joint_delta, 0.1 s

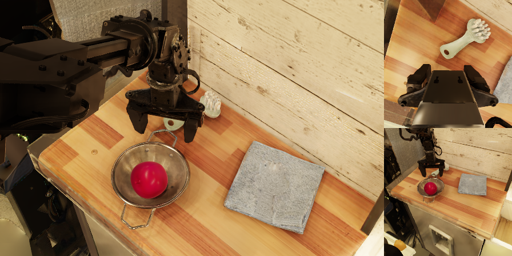R joints 20 31 7 1 53 -9, 347 122 35, 1 1 -100, 45 -89 0, 56. Camera 39 -183 610, 46 39 -80, 65 -76 0

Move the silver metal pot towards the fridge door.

R499502512499493504458
